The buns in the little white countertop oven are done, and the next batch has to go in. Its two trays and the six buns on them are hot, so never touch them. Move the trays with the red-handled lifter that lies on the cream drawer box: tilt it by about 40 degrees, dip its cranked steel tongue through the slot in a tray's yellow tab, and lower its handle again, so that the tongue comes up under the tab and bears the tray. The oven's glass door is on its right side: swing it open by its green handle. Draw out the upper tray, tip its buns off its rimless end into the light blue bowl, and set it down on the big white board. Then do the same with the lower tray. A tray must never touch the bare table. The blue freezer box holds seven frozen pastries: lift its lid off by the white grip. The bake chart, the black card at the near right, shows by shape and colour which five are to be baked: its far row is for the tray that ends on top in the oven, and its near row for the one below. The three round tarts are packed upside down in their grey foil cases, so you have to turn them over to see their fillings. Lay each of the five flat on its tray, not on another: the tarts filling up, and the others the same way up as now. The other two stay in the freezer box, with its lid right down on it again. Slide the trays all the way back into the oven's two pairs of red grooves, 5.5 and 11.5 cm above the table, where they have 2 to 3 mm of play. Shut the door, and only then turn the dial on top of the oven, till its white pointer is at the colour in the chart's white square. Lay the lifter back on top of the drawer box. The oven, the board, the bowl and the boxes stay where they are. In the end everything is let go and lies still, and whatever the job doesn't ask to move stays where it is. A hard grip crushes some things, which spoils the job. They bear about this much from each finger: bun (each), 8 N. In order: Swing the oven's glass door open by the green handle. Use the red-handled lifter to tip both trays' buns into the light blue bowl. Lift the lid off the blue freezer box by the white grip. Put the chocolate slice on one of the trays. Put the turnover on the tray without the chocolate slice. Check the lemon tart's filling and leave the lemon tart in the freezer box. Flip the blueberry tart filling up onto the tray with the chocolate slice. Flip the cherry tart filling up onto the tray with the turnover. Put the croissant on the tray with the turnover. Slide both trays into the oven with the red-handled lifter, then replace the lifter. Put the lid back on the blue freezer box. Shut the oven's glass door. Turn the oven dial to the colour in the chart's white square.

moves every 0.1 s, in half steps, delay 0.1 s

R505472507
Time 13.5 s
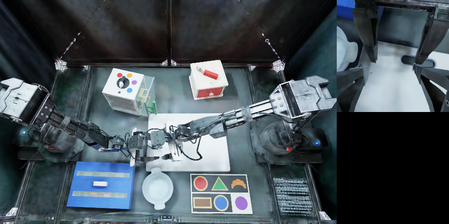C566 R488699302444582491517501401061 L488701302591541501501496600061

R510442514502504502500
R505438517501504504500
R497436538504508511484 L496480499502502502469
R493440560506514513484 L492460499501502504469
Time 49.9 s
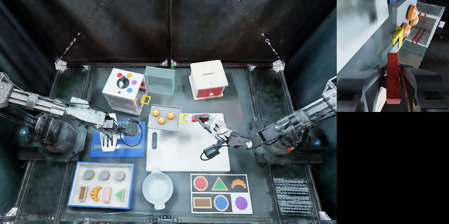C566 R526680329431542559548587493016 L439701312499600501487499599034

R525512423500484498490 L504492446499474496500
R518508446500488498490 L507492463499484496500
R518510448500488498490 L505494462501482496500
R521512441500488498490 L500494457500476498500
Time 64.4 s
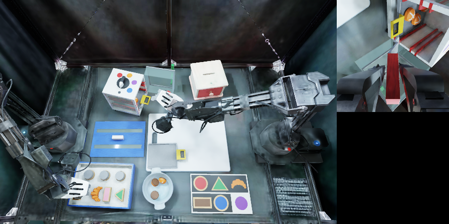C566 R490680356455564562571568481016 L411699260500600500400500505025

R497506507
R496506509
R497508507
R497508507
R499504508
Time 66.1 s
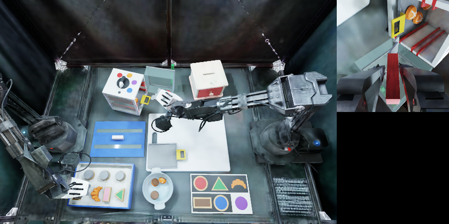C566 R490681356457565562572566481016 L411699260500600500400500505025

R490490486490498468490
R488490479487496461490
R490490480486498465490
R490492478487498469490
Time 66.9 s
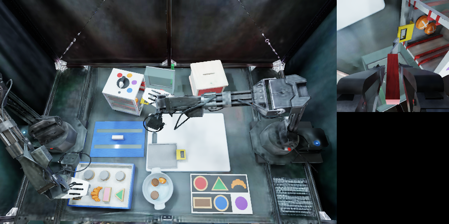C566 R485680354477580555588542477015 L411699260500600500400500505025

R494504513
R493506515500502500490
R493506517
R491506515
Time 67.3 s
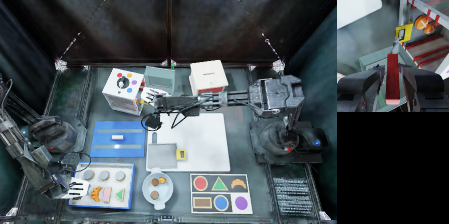C566 R484681356478580556588541476015 L411699260500600500400500505025

R494502511
R497500506
R501498504
R498496502
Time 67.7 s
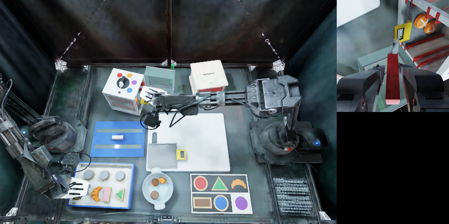C566 R483682358478580556587542475015 L411699260500600500400500505025

R499496504
hold
hold
hold
hold
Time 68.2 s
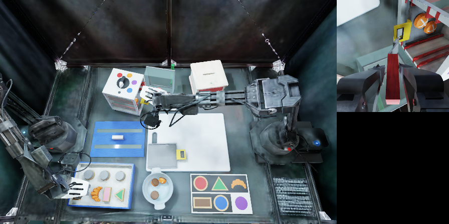C566 R483682358478580555588541476015 L411699260500600500400500505025

hold
R498500500
R496506501
R494508501
R494512501
R496508501
R498504502
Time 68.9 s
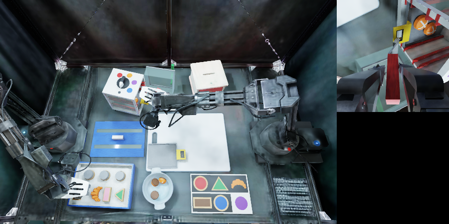C566 R482683358477580555588541476016 L411699260500600500400500505025

hold
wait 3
R495508503
R491514504
R487518504500502502490
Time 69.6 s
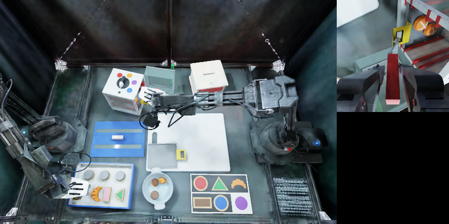C566 R482684358478580555588541476016 L411699260500600500400500505025

R487518506
R483518505
R483516505500498498490
R483514503500500500490
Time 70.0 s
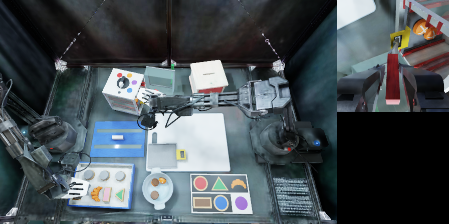C566 R479687359477580555588541476016 L411699260500600500400500505025

R487512504
R495502495
R500488488502498502490
R503488486503498507490
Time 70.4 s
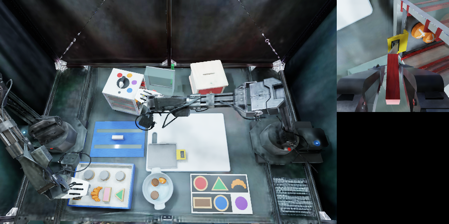C566 R477689360478580556588541476016 L411699260500600500400500505025

R503490486504498511490
R506490487503498515490
R507492485505496517490
R509492485505496519490
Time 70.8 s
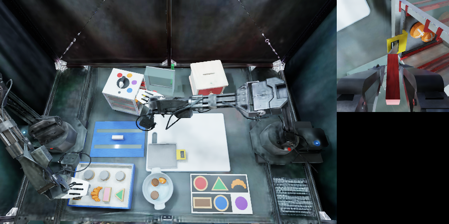C566 R478689360472577557584548476016 L411699260500600500400500505025

R509492485505496519490
R507492485505496519490
R508494487507496520490
R509496485507496520490
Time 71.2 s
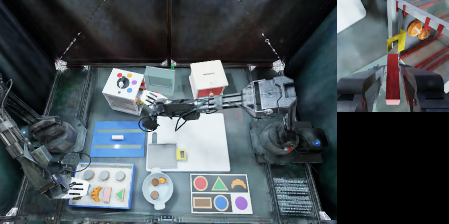C566 R479690359463571560578559478016 L411699260500600500400500505025

R509496483507496520490
R510494488506496521490
R509496485506496521490
R510498488508496522490
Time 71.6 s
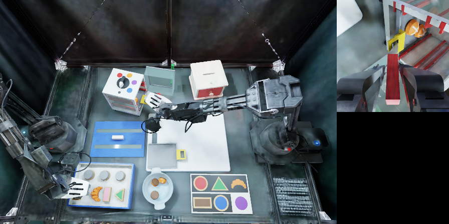C566 R480691359455564562569569479016 L411699260500600500400500505025

R508496487508496520490
R508498487508494520490 L529494499
R508498487507494520490 L560490497
R508498489506496511490 L558490495
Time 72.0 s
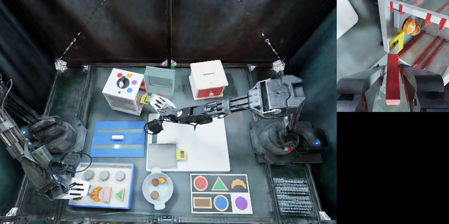C566 R481692358447555564560578482016 L414699260500600500400500507025

R508504487504496509490 L565490500
R510510488504498509490 L571490503
R512518488504498509490 L584490508
R512518490506498503490 L562494507500496498490
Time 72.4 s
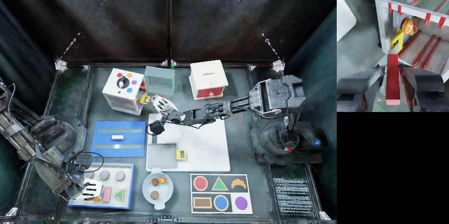C566 R481693358442549565553583484016 L427697260500600500400500505025

R510518490504498503490 L561494509
R510516492503498505490 L569492513
R510516492505498507490 L583490522
R510516492 L562492516
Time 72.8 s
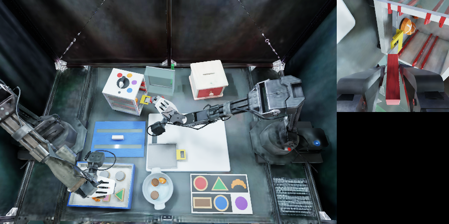C566 R481693358440546566550586486016 L437696262500600500400500506025

R518506489504498501490 L559492519
R525498486502500502490 L567494525
R531486485501500504490 L581492535
R525486484 L560494527
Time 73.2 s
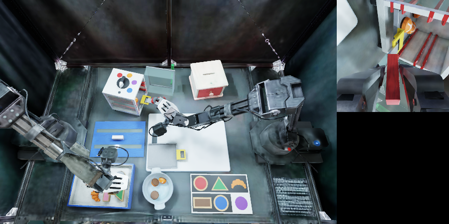C566 R484694357439544566548586487016 L448696266500600501400500506025

R529490487 L555494531
R535492484501500504490 L561492534
R542494483 L573492544
R531492485 L555494535
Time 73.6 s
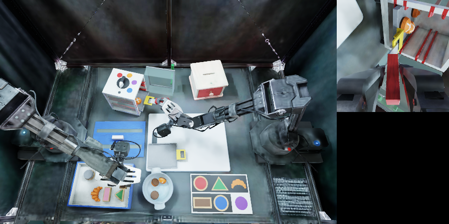C566 R488694356439543566547587487016 L458696272500600501400500506025

R535492486 L552494536498496498490
R544494482501498504490 L555496543
R553494479 L567496557
R539496485 L551494544
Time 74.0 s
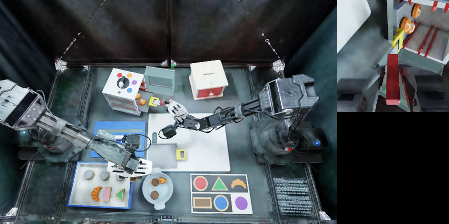C566 R494694354438543566547588487016 L467696279500600500400500505025

R541494485 L546494545
R548494483 L552494548
R559494480 L560496562
R544494484 L544494549
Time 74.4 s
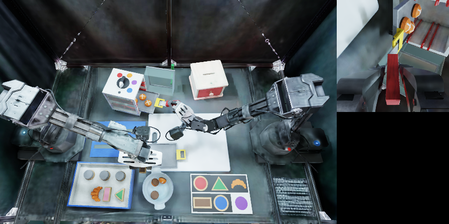C566 R501693352438542566547588487016 L475696287500600500400500505025

R548496484 L538498546
R554498482 L537502543
R556496482 L536504545
R545498486 L531500542
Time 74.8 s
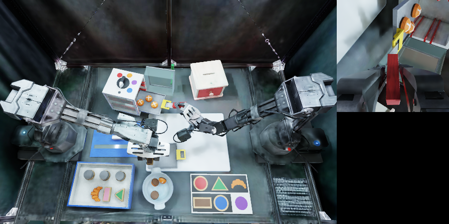C566 R508693350438542566546588487016 L480698294499600500400499505025

R541500487 L520506524
R538500491502502502490 L512512512
R536502492 L511514508
R530500493 L507512507
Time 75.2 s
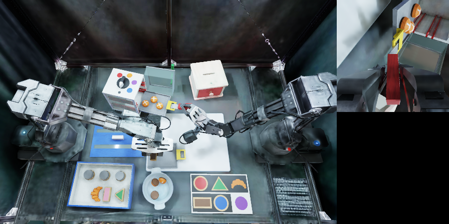C566 R513693349438542566546588487016 L482701297500600500400500504025

R528504493 L504512509
R530504493 L502512509
R528504493 L500514510
R528504493 L498512510
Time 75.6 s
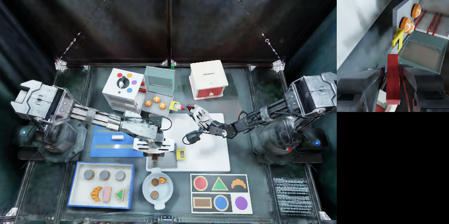C566 R517693349438541567545588487016 L483703297500600500400500504025

R520504493 L498508510
R515504495 L499504508
R513504496 L497500506
R511502496 L497498507
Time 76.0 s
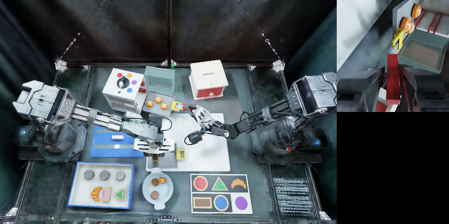C566 R518694348438541567545588487016 L484704297500600500400500504025

R513502496 L497498506
R511504496 L497498506
R509502498 L499498506
R504500499 L501496504
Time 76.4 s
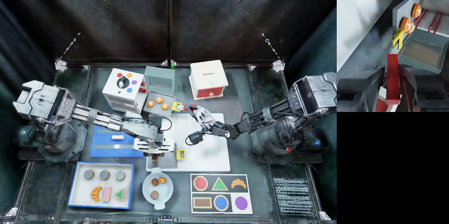C566 R519694348438541567545588488016 L483705297500600500400500504025

L499496504
L500496500
L502494500
L502494500
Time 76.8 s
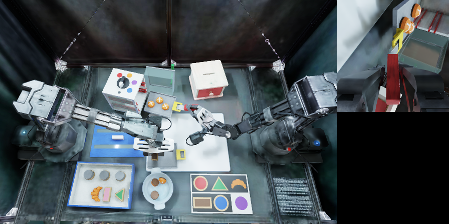C566 R519694348438541567545588488016 L483705298500600500400500504025

L500496500
hold
hold
hold
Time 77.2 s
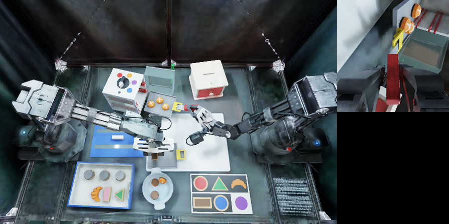C566 R519694348438541567545588488016 L483704298500600500400500504025

hold
L502516500502496500490
L500536500
L498548500
L496556497
L496540497
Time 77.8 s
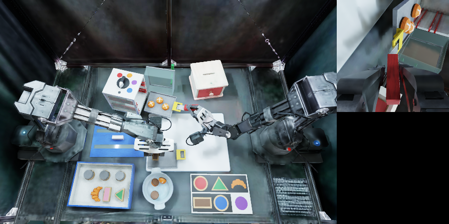C566 R519694348438541567545588488016 L484710298502600501400502503025

L494524497499500504490
L494514497499500504514
L496512497500500502509
L496514499501500504506
